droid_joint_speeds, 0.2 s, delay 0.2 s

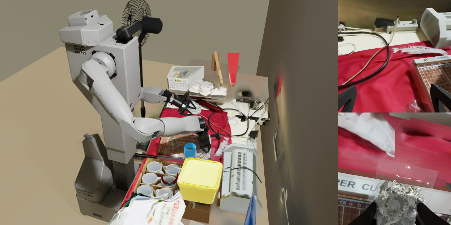R joints -65 -27 96 81 -119 -40 -48, 616 1 60, 23 9 -97, 38 -93 1, 41. L joints -30 3 2 -126 5 27 1, 449 240 163, 93 -2 -36, 0 -100 4, 89. Camera 917 -1435 1336, -30 77 -56, 93 36 0

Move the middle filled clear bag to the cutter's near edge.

[0.05, -0.05, -0.02, 0.40, -0.16, 0.24, -0.35, 1.00, 0.00, 0.00, 0.00, 0.00, 0.00, 0.00, 0.00, 0.01]
